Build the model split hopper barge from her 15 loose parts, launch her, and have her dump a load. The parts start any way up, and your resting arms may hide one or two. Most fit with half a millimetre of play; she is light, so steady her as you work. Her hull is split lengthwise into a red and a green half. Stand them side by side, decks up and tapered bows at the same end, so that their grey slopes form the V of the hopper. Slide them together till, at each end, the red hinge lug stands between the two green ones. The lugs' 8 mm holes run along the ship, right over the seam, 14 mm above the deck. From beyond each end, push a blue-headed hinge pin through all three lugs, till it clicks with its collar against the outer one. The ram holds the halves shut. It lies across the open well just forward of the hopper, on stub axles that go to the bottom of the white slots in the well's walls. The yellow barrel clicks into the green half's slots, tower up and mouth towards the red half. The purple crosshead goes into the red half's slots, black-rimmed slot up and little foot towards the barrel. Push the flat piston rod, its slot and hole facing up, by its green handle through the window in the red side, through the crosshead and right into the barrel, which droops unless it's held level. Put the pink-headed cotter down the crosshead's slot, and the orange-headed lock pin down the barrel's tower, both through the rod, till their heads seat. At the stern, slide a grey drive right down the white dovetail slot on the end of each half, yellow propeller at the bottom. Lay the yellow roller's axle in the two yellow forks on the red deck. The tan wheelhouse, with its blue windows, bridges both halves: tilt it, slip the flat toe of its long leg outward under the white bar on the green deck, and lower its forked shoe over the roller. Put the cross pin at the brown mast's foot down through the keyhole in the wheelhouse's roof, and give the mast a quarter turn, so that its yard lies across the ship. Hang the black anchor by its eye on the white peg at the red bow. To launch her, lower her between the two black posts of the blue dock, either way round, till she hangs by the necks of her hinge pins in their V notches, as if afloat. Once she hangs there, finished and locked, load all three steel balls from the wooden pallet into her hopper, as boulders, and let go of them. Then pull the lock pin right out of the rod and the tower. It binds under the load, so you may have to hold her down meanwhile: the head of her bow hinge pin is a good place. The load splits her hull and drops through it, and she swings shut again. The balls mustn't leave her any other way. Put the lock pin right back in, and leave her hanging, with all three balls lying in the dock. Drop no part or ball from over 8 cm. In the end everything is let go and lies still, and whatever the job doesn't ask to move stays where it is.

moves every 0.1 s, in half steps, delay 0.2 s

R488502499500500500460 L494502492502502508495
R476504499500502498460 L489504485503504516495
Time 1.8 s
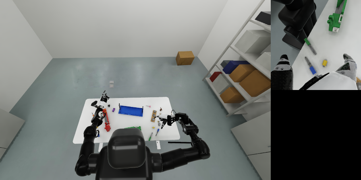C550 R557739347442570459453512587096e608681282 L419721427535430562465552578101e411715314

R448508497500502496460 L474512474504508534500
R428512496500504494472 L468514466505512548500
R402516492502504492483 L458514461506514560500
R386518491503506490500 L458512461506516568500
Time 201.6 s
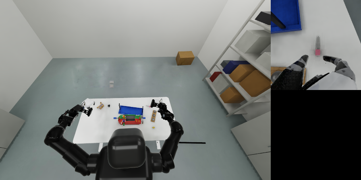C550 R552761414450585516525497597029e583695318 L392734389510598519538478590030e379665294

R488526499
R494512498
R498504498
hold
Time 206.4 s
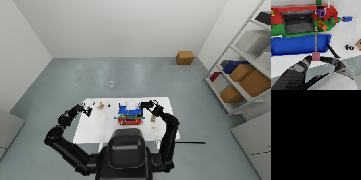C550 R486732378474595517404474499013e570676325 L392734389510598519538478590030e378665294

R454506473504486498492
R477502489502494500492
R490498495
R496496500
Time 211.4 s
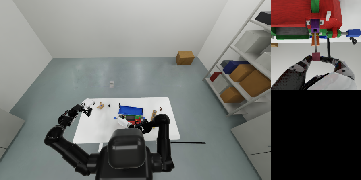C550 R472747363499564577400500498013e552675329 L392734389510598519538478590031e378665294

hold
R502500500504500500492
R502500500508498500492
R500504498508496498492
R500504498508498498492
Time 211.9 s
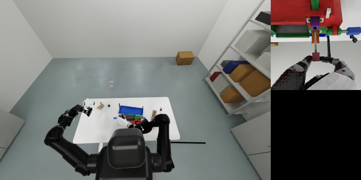C550 R472746364499562579400500498013e552674329 L392734389510598519538478590031e378665294

R500502498508498498492
R500504496508496498492
R500504496
R500504498
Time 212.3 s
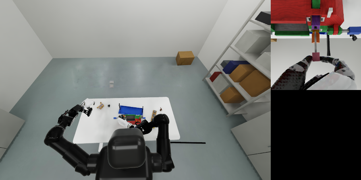C550 R472746364498557582400501496013e551675329 L392734389510598519538478590031e378665294

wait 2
R500502498
R500502496500500502492
R500510498
R500520498
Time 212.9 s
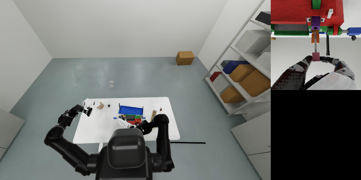C550 R472747364497556583400501496013e551676329 L392734389510598519538478590031e378665294

R500524500
R500524498
R502522496
R504520492
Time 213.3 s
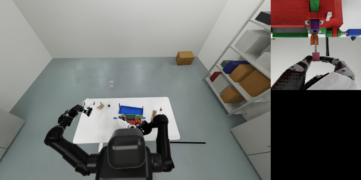C550 R472748364496554584400499496013e550678329 L392734389510598519538478590031e378665294

R506520492494500496492
R506520492494500496492
R506520492494500496492
R507520490494500496492
R507520490494500496492
R507520490494500496492
R507520490494500496492
R507520490494500496492
R506520492494500496492
R506520492494500496492
R507520490494500496492
R507512490494500496492
R507504490494500496492
R506498492
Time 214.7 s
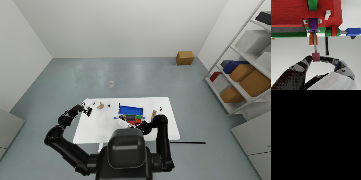C550 R471748365495554584400498496013e550679329 L392734389510598519538478590031e378665294

R506492496
R502490498
R500492502
hold
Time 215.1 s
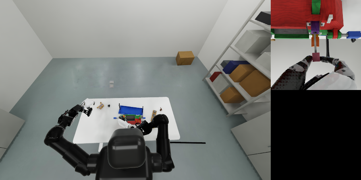C550 R472749363497557582400501495013e551677329 L392734389510598519538478590031e378665294

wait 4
R500494504496498500492
R498492506490496499492
R499486514480494497492
R499484520472490494492
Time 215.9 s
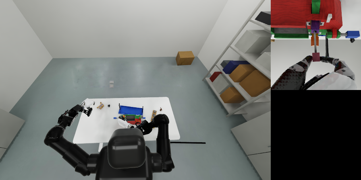C550 R472748363496559581400501494013e552675329 L392734389510598519538478590031e378665294

R500478526472490494492
R500482528472490494492e499454486
R498488526472490494492e489466489
R494490526474490494492
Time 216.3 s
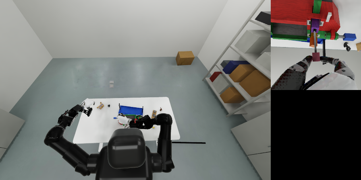C550 R472747365493575566401503486013e554668327 L392734389510598519538478590031e378665294

R493498518472488494492
R495504518470488494492
R495506514478492495492
R496506508486496497492
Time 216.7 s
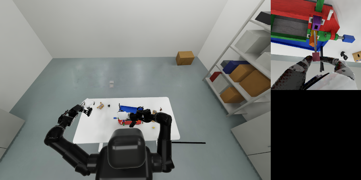C550 R471745369492588547403503477013e552665326 L392734389510598519538478590031e378665294

R496506500492498500492
R498504500
R498504498
hold
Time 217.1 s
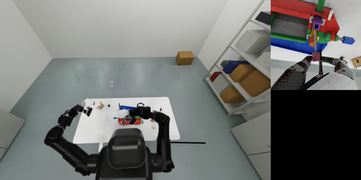C550 R471746370492592539403503475013e550668327 L392734389510598519538478590031e378665294

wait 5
R500498498504500500492
R502498496510502503492
R506496494518506505492
R508492492526510506492
R509492489528510508492
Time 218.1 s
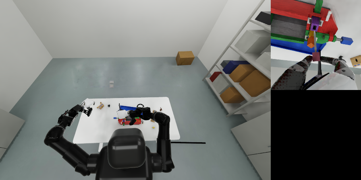C550 R470746369491590543403502476013e551667327 L392734389510598519538478590031e378665294

R507492484528510508492
R509496485530512508492
R505498482530510508492
R505504480530510508492
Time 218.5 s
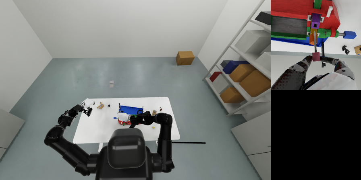C550 R471745368491579561401501484013e554665326 L392734389510598519538478590031e378665294

R503508478530510508492e479528511
R499514476526508508492e479542513
R495514476526508508492
R497516482516506505492
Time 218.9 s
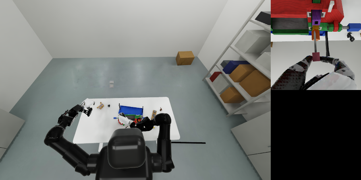C550 R473745366493562578400497493013e552669327 L392734389510598519538478590031e378665294

R495518482508502502492
R498508494
R502506496
hold
